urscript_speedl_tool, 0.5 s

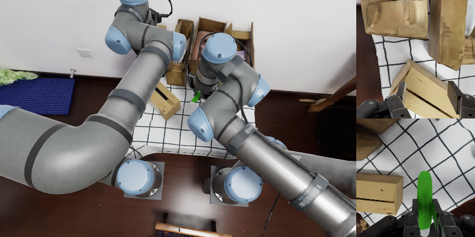R 79 724 340, -7 100 6, 74 9 -66, 19. L -102 751 520, 9 100 -1, 98 -9 -15, 56. Camera 966, 0 95 32, 100 0 0

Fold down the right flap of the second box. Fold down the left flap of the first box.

speedl(in_tool([0.258, 0.091, -0.017, -0.07, 0.01, 0.17]), a=5) # right
rq_move(255) # right
speedl(in_tool([-0.154, 0.039, 0.117, 0.15, 0.00, 0.06]), a=5) # left
rq_move(87) # left
